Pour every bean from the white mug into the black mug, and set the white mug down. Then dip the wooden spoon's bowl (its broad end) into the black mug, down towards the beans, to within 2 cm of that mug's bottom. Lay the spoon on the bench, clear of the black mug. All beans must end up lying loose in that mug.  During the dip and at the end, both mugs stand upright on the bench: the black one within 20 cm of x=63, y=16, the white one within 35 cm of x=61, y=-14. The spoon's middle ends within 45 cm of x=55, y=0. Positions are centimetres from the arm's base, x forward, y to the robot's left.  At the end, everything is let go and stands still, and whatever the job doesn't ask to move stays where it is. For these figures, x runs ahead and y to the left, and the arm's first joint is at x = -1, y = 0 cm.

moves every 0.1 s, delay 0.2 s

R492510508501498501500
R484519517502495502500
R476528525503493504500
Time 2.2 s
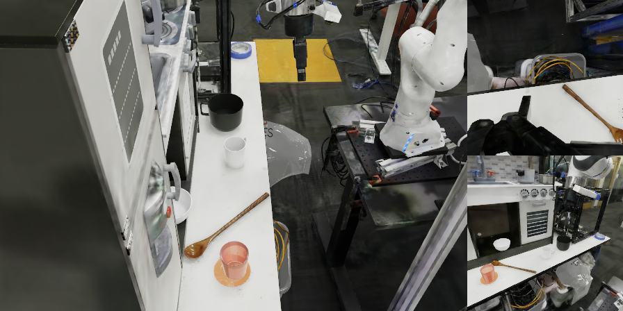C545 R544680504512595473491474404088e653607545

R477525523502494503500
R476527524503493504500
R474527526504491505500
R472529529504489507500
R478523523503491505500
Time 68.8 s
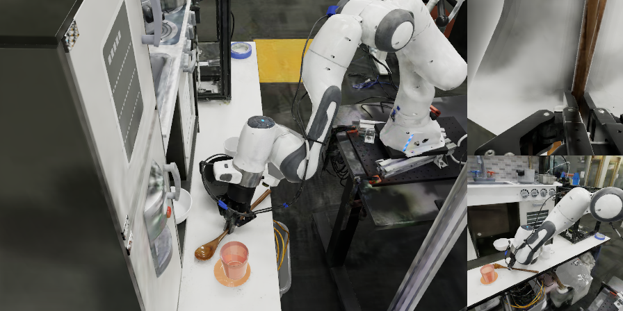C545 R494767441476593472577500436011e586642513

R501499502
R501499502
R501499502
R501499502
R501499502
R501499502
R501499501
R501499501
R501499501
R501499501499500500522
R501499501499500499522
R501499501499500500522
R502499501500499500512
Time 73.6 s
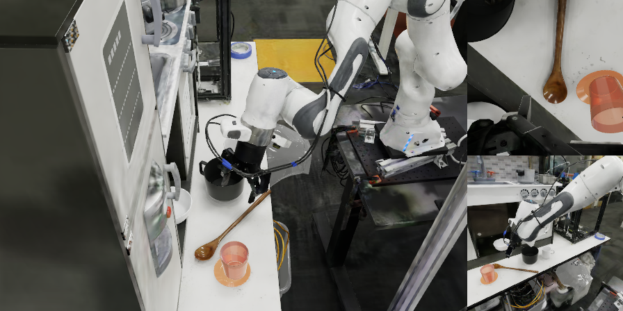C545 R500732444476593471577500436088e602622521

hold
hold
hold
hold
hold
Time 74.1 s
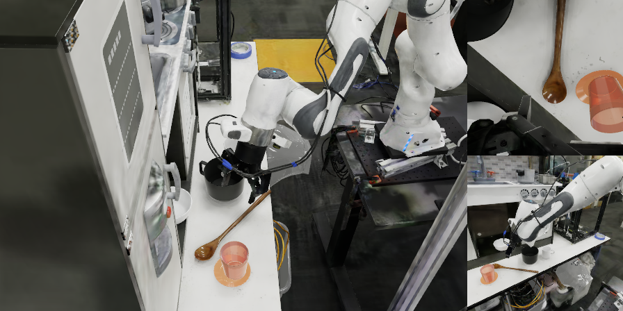C545 R500732443476593471577500436088e602622521

hold
hold
hold
hold
hold
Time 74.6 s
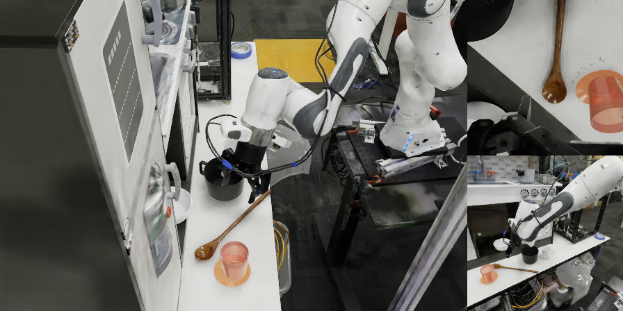C545 R500732443476593471577500436088e602622521

done
